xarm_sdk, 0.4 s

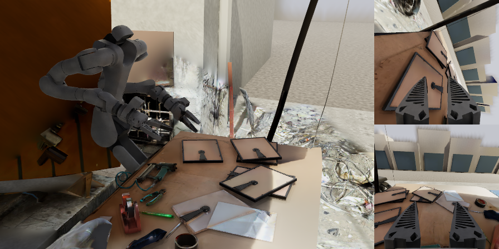R 355 -269 243, 94 -2 -35, -1 -100 4, 119. L 350 187 119, 84 -27 -46, 33 -42 85, 66. Camera 974 -1663 842, -33 88 -34, 94 35 0
right.set_servo_cartesian([354.6, -269.3, 243.4, 173.7, -69.3, 5.4])
right.set_gripper_position(840)
left.set_servo_cartesian([349.6, 187.2, 119.4, 118.7, -15.4, 63.7])
left.set_gripper_position(468)

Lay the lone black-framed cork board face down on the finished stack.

left.set_servo_cartesian([347.6, 173.5, 95.6, 119.6, -6.9, 64.3])
left.set_gripper_position(411)
